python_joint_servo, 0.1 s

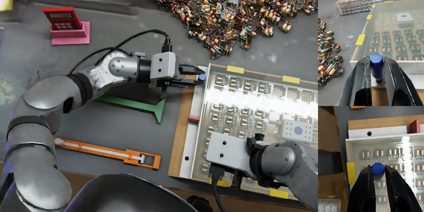R joints -102 -68 108 -30 55 23 30, 198 -66 94, -10 43 -90, 97 23 0, 14. L joints -47 45 -72 40 -57 -39 -34, 333 45 57, 42 -89 -17, -91 -40 -13, 15. Camera 100 17 724, 20 11 -97, 47 -88 0
right.servo_j([-1.777, -1.186, 1.885, -0.523, 0.959, 0.399, 0.529])
right.gripper.move(0.014)
left.servo_j([-0.816, 0.787, -1.259, 0.696, -0.988, -0.677, -0.600])
left.gripper.move(0.015)

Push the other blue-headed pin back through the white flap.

right.servo_j([-1.695, -1.215, 1.861, -0.502, 0.971, 0.253, 0.511])
right.gripper.move(0.000)
left.servo_j([-0.816, 0.787, -1.259, 0.696, -0.988, -0.678, -0.600])
left.gripper.move(0.000)
